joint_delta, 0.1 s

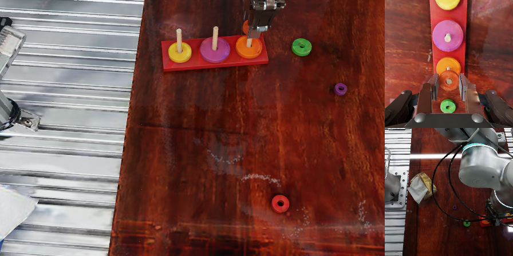R joints -4 -26 -3 117 2 53 -18, 531 -179 75, 0 0 -100, 17 -99 1, 30. Camera 595 264 557, 3 -45 -89, -100 -8 1

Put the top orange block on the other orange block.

R499493501507502510499470
